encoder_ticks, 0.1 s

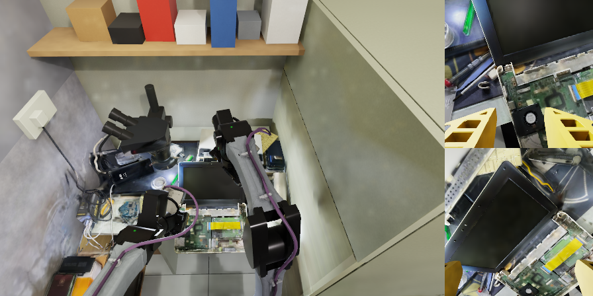R joints 14 109 111 -76 7 63, 407 -79 214, 30 -5 -95, -73 -65 -20, 93. L joints -10 62 36 -22 5 6, 294 99 121, 64 -19 -75, -30 -95 -1, 37. Camera -59 -42 830, 67 -1 -74, -1 -100 0
2211,3288,3314,1186,2124,2770,93,1932,2753,2455,1796,2099,2113,37

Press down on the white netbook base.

2232,3359,3370,1193,2131,2914,93,1901,2782,2374,1996,2088,2105,36
